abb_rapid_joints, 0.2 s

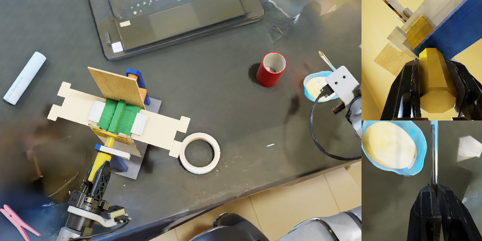R joints 13 -78 -8 7 43 43 7, 204 -484 92, 43 -47 -77, 6 -84 54, 5. L joints -11 57 -15 -14 86 -13 22, 313 93 172, 68 -73 2, 52 46 -72, 26. Camera 96 35 979, 26 -15 -95, -49 -87 0
T_ROB_R: MoveAbsJ [13.1,-78.5,-8.3,7.4,43.2,43.0,7.2], vmax, fine, tool0;
T_ROB_R: g_MoveTo 5.0;
T_ROB_L: MoveAbsJ [-11.0,57.1,-14.7,-14.0,85.8,-12.6,22.2], vmax, fine, tool0;
T_ROB_L: g_MoveTo 26.0;

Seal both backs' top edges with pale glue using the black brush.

T_ROB_R: MoveAbsJ [14.5,-82.8,-4.0,4.3,37.6,41.3,6.9], vmax, fine, tool0;
T_ROB_R: g_MoveTo 0.0;
T_ROB_L: g_MoveTo 0.0;
